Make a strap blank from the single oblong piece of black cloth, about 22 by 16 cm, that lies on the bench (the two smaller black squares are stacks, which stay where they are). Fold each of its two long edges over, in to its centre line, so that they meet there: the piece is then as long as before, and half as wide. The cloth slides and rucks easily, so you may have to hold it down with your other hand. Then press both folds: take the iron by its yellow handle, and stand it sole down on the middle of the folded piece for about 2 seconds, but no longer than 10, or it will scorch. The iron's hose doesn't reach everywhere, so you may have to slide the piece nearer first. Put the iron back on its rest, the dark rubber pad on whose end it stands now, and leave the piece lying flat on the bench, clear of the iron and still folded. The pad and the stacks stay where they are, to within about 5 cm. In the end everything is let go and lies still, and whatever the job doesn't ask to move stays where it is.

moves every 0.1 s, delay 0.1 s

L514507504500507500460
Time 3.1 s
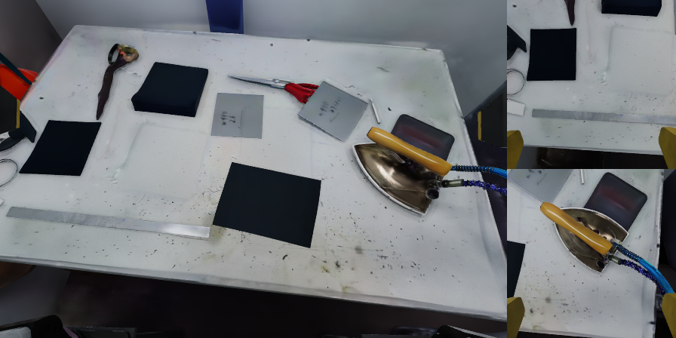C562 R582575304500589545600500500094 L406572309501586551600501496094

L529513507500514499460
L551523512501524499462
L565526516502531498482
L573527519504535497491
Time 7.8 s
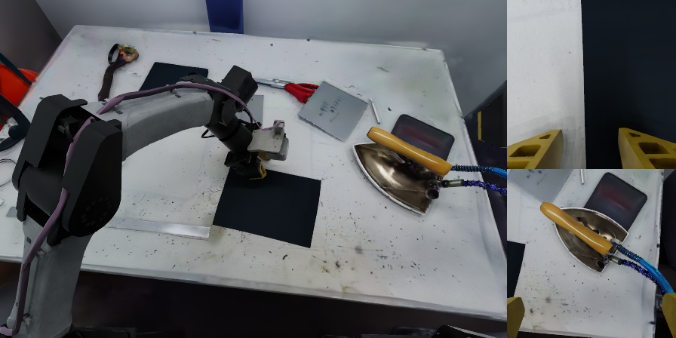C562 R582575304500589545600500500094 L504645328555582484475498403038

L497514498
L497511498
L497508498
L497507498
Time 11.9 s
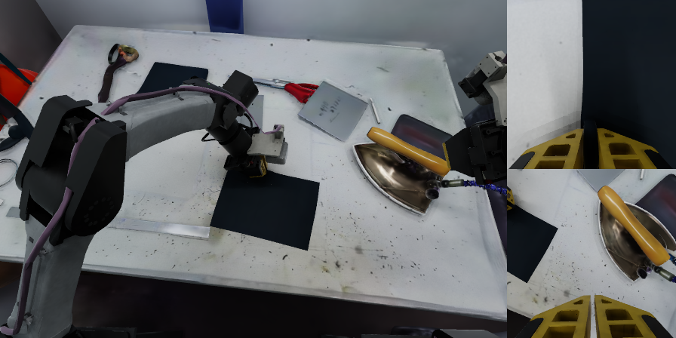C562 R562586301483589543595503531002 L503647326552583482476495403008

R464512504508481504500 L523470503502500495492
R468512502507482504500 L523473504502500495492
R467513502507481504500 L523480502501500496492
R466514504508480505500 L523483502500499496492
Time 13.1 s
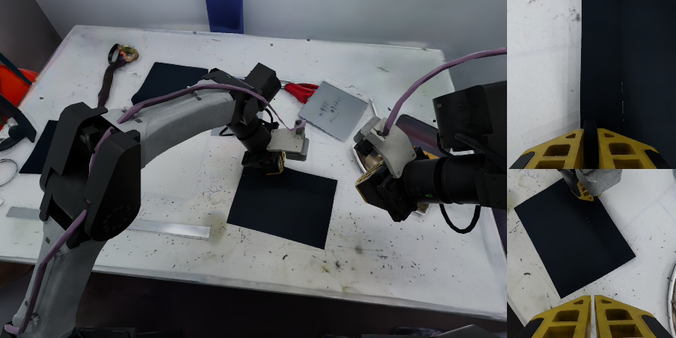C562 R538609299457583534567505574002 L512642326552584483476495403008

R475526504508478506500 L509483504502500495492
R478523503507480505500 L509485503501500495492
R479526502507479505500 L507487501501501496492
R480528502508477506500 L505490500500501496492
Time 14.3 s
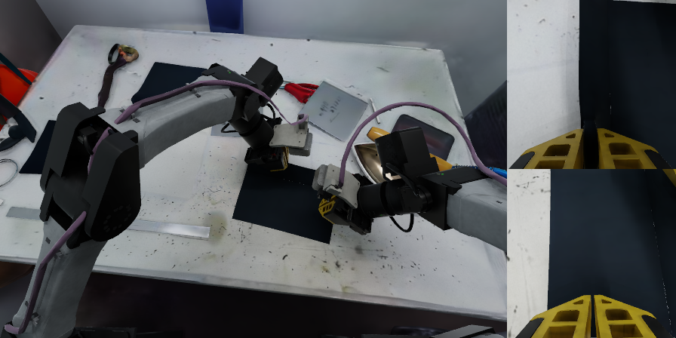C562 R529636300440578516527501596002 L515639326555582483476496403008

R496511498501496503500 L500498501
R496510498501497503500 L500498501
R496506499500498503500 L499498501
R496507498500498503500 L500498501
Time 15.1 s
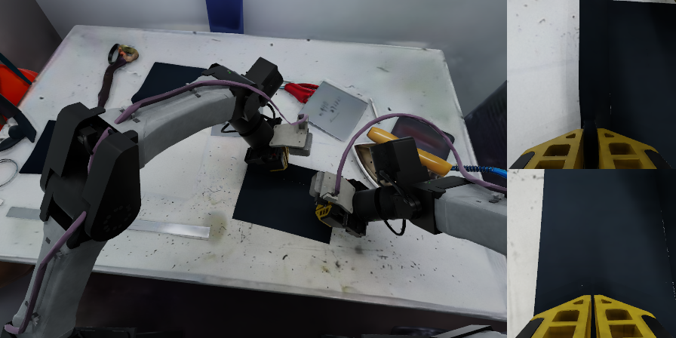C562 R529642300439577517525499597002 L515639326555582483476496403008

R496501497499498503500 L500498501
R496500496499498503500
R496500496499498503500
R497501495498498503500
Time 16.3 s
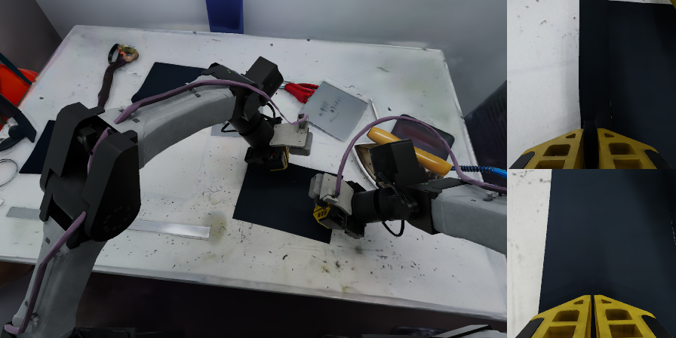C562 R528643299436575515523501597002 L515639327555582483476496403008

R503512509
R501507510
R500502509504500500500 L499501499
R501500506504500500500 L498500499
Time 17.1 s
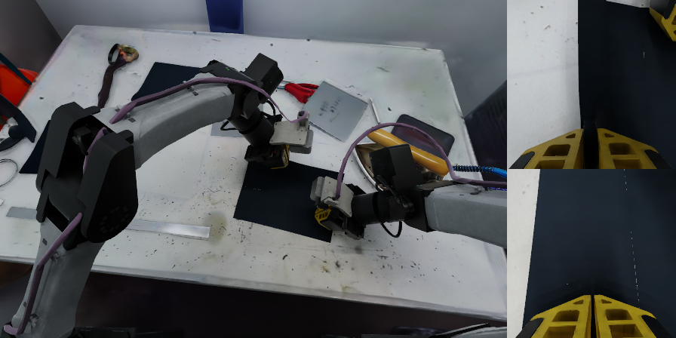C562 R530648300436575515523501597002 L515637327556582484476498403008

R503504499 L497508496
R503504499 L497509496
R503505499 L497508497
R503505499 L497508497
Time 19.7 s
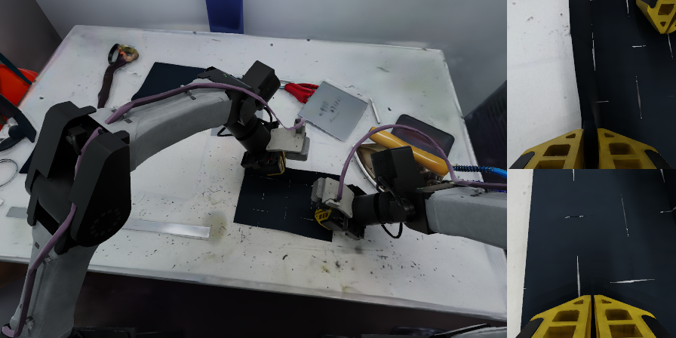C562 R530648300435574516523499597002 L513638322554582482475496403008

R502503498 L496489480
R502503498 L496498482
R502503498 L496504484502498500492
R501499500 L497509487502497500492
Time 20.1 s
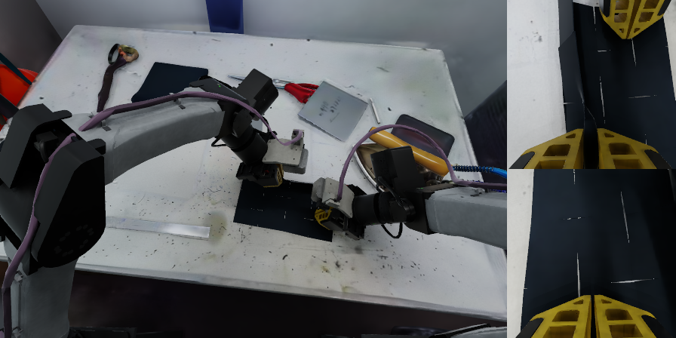C562 R530648300435574516523499597002 L511636315555582482474496404008

R500495501 L498513488
R502489500 L500515494
R504484501 L501514501502498499492
R509479500 L502507501
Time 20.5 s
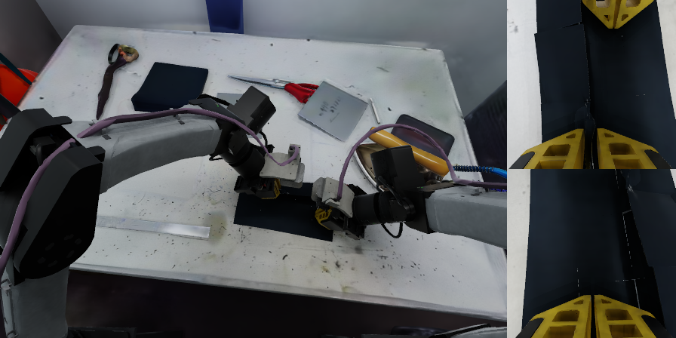C562 R530648300436575515523500597002 L510641311554582482475496403008

R511474500 L501504501
R506474502502499503500 L501503500500499500517
R500477503503498504500 L500503500500499501517
R493479505504497505500 L499503500500499501514
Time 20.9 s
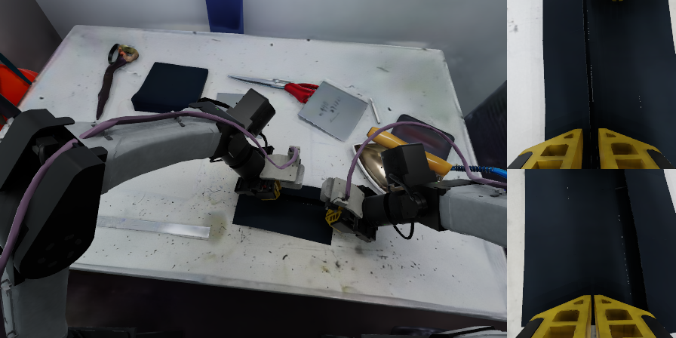C562 R536647298441579513526503596002 L510642311555582483475497403017

R490478509506497506500 L499503500
R489477511507497507500 L499503500
R489476512507497507500
R490474511507498507500 L501494501
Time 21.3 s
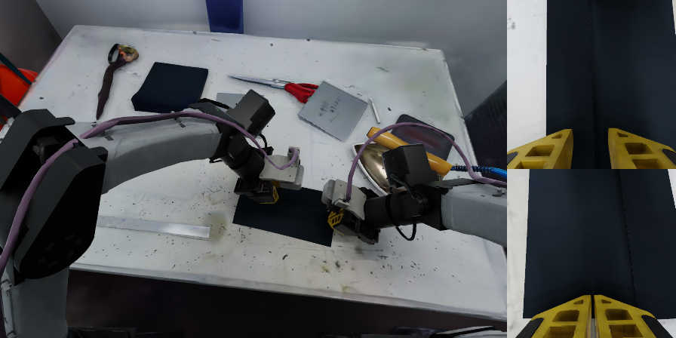C562 R536647297442580513526504596002 L510643311555582483475497403024

R491476507505498507500 L501487500
R493481501501498505500 L501476500
R495485498499498504500 L502465501
R483487490498499501536 L496463506501500496482
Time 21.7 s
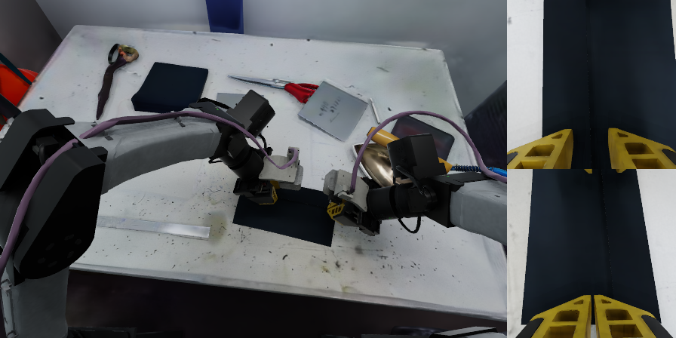C562 R535640300439577516525499597002 L509642310553583482476495403024

R470488483498499499536 L489467510501500493482
R463489479498500497521 L483476510499500492491
R473496483496503496500 L484484509498501493500
R482502487495506495500 L485489505498502494500
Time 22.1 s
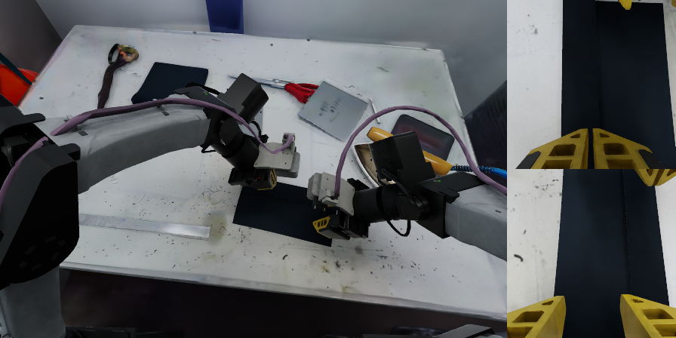C562 R525635296439578514518497598037 L507635314557581485478497403003

R486504489496506495500 L490489501498503494500
R485502490497505496500 L491489499498503493500
R487500492498505497500 L492487500499503493500
R490500495498505498500 L493487501499502494500
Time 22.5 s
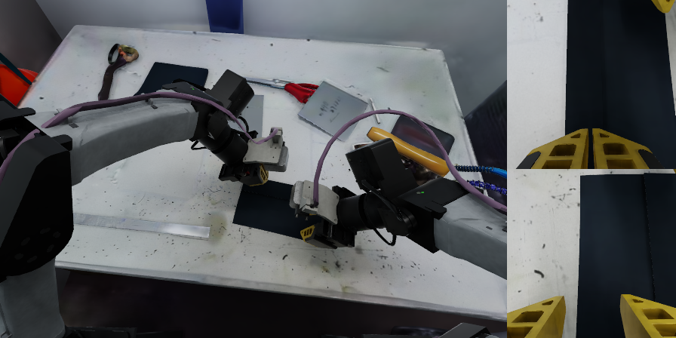C562 R520635291443581512520499598037 L503635315559579483478496403003

R491499497499505498500 L495486501500502494500
R491499498499504499500 L496486500500502494500
R491497498500503499500 L496486500500502494500
R491496499500503499500 L496486501500502494500
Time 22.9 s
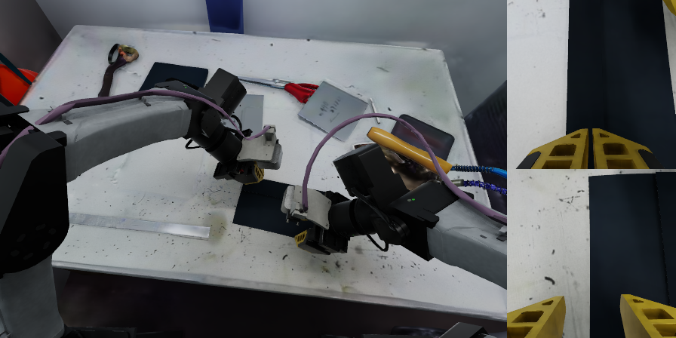C562 R517636289445583511521501598037 L501635316561578482477495403003

R490495499 L496486501500502494500
R492495501 L497487500500502495500
R495495503501503501500 L498488498500502496500
R497496504501503501500 L499488498500502496500
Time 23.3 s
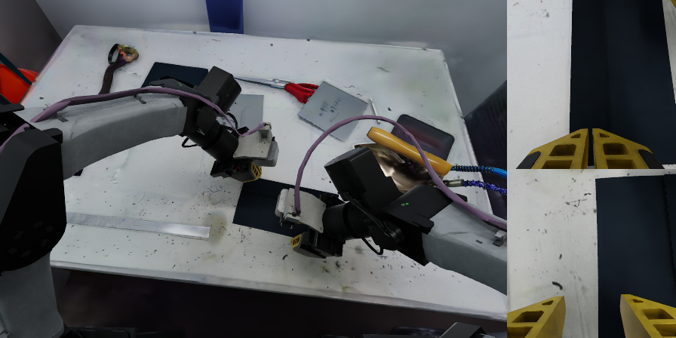C562 R516635288447584511522501598037 L500634317562577482477496403003

R497496504 L500488498500502496500
R496496504 L500488498500502496500
R496495504 L500488498500502496500
R496496503 L500489499500501497500
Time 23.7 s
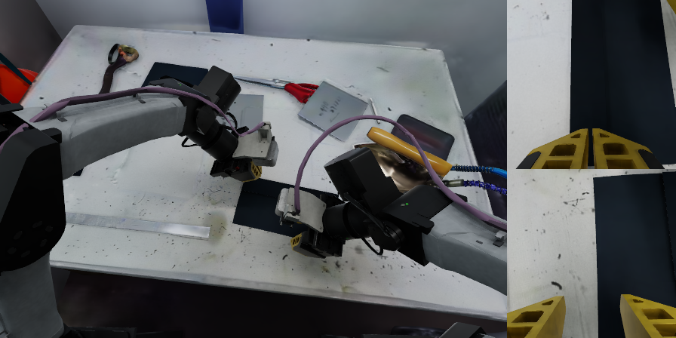C562 R516635288447584511523501597037 L500633317563576482476497403003

R497496504 L500493499
R498498503 L500497499
R498498502
R499499502
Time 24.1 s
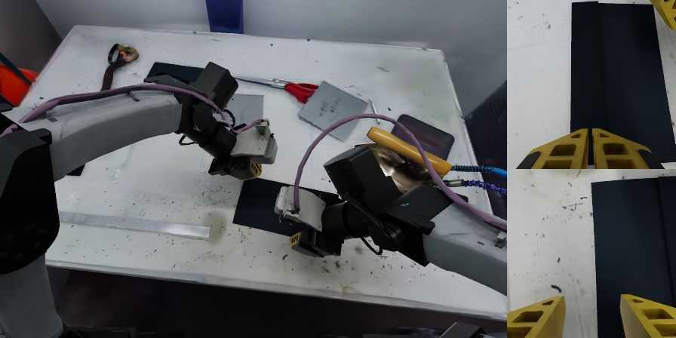C562 R515635288447584512524501597037 L500631317564574482476497403003

hold
hold
hold
hold
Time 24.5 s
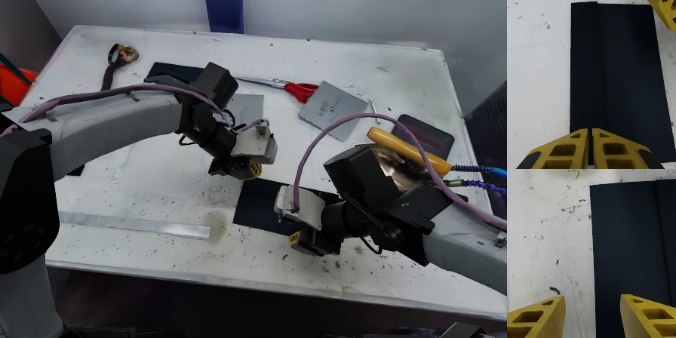C562 R515634289446583513524500597037 L500631317564574481476497403003

R500514502 L500505500
R500526503500498500500 L500508500
R501535503 L499511499
R504535498498498498500 L500510500
R503528497 L500514500500501500500
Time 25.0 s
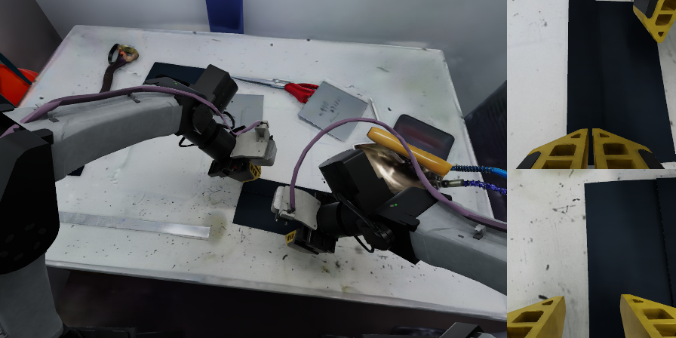C562 R514640290446583513524500597037 L499632316564574481476496403003

R502522498 L501518500
R503522497 L501522499
R504522494 L501523499
R504520494 L501523499
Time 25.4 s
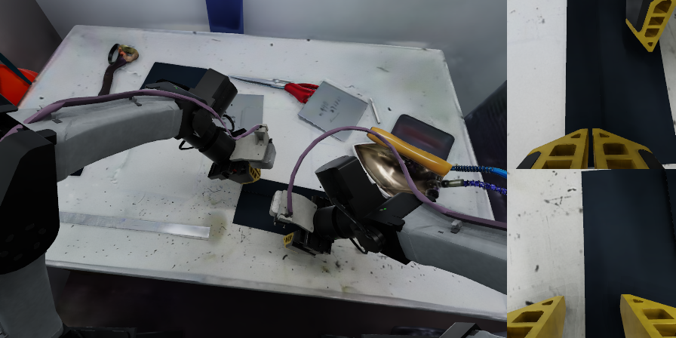C562 R513644291446583514523498597037 L499634316564574481475497403003

R505516494 L501521499
R505515493497499499500 L501523498
R506515492497499499500 L501523498
R506517491496499498500 L501525498
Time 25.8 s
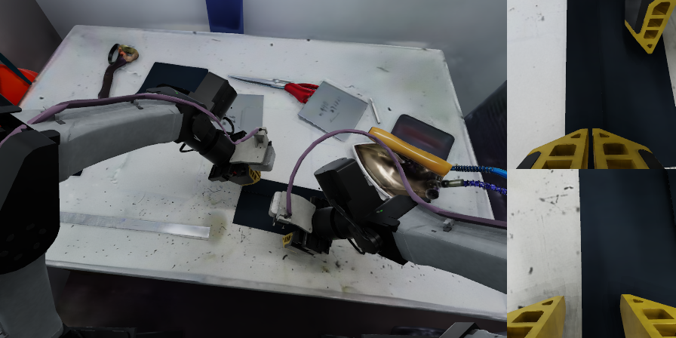C562 R513645292445582515523497597037 L499636316565574482475499403003

R506517491496499498500 L501526497
R506516491496499498500 L501523498
R506514491496499498500 L501520497
R506513490496499498500 L501517498
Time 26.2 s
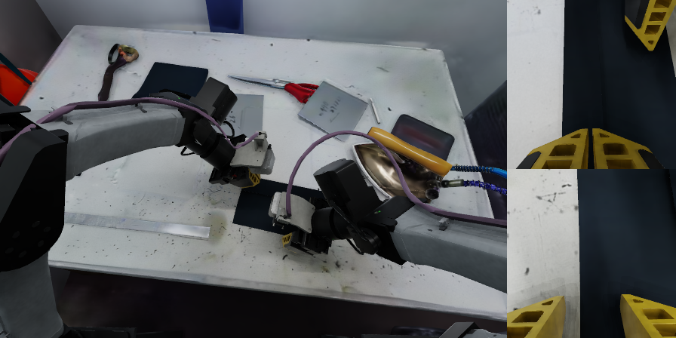C562 R513646292445582515523497597037 L499638316565574482475499403003

R507513490496499498500 L500516497
R507513490496499498500 L500516497
R506512491496499498500 L500516497
R503507495 L500514497
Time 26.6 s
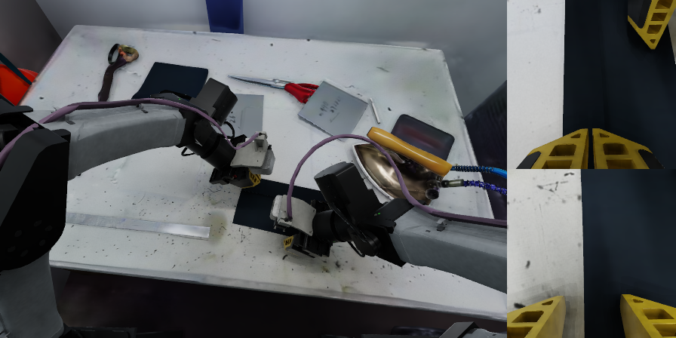C562 R514648291446583514523498597037 L499639316565574482475498403003

R502505495 L500509497
R503505495 L501503499
R503505495
R503505495
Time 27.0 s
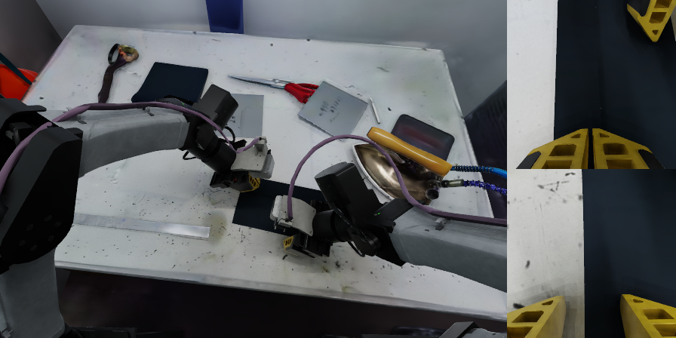C562 R514648291445582514522498597037 L499642315564574481475496403003

R503505495
R503505495
R503505496
R503505496
R504504496
R504504497
R504504497498501498463
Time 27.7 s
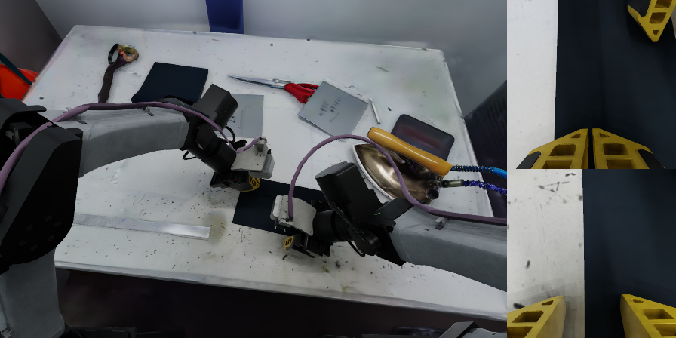C562 R514648291444582514522499598037 L499642315564574481475496403003

R504505497498501498463
R504505496498501498483
R505504497499501497492
R505504498499501497492
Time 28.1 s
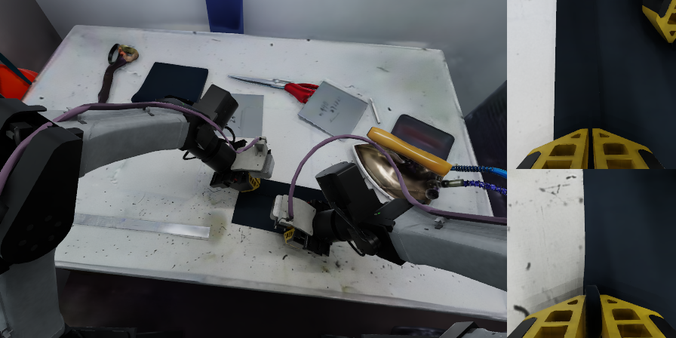C562 R513648291443581513522499598009 L499643315564574481475496403003

R505504498499501497492
R503496499499501497492
R502488500
R501482500
R501477500
R498472505
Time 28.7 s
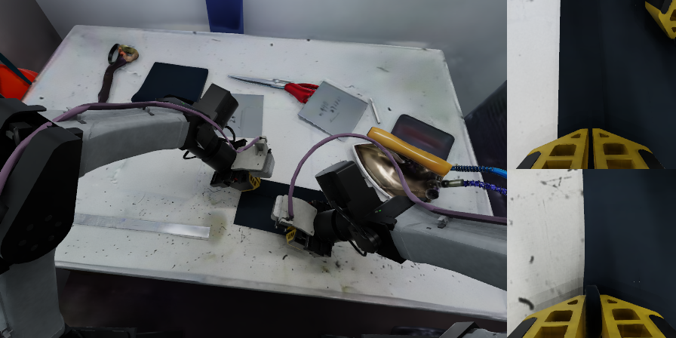C562 R515648290447584511523502597009 L499642316564574481475497403003

R495467510503500502492
R491468514506500505492
R488469518508499507492
R486472518509499508492
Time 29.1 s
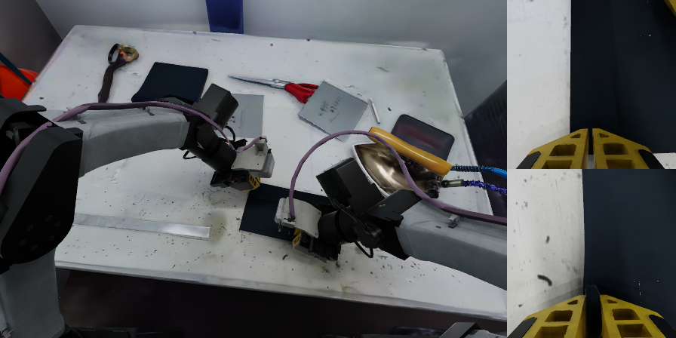C562 R518647286452588505523507597009 L499642316564574481475497403003

R485473519510499508492
R484472521511499509492
R484472522511499509492
R485474520510499508492
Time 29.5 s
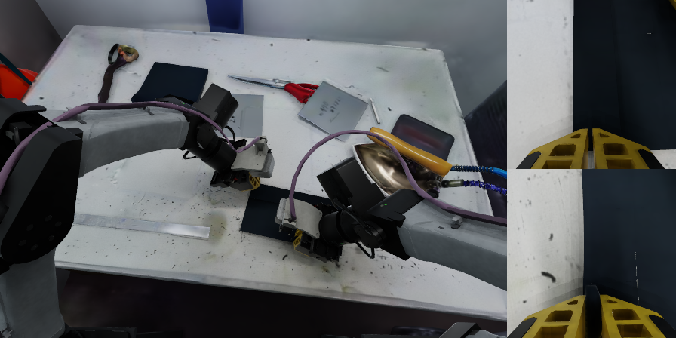C562 R518645287452587506523506597009 L499642316564574481475497403003

R487481515508499507492
R492491507504499504492
R496497501
hold
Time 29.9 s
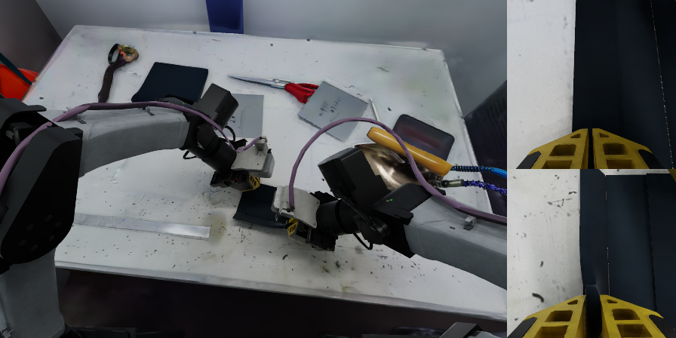C562 R514640291447584512523500597009 L499642316564574481475497403003

hold
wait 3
L499505498
L499510497
L498514497
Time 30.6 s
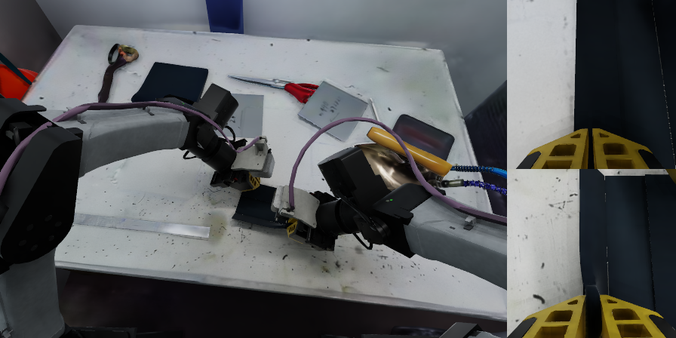C562 R514640291446583512523500597009 L499642316564574481475497403003

L497518496
R502501500 L494519494
R503501500 L492518493
R503495502 L493513494
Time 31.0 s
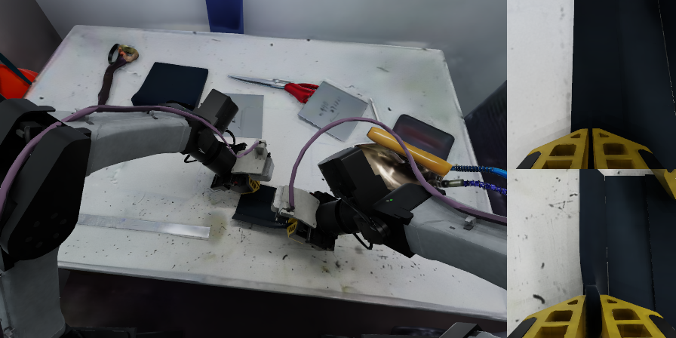C562 R514640291446583512523500597009 L499646315564574481475497403003

R503490504 L496508495
R505487511 L497506497
R506486515 L496506497
R507494516 L496506496
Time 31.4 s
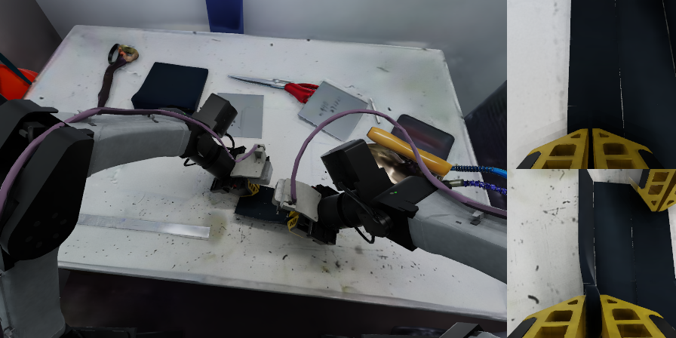C562 R514636295446583514523499597009 L499647314565574481474497403003

R508502515497498499492 L496506496
R507514513496498498492 L495506496
R506518515497498498492 L495506496
R504519516 L497500498
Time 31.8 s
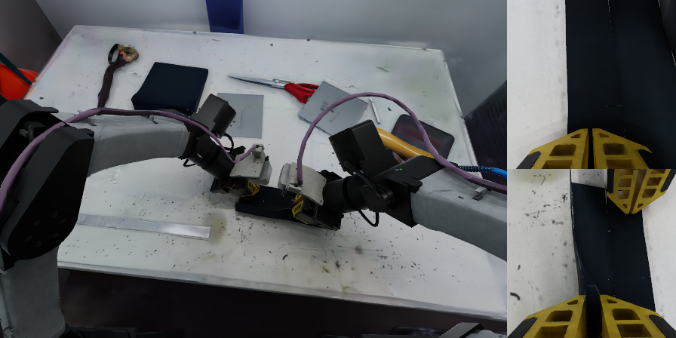C562 R517636300446583512524501597009 L499647315567572481474498403003

R503518518 L499495500500500504500
R501518515503499500492 L496489501500500504500
R499519512504499501492 L494484501500500504500
R500519509504499499492 L491479503
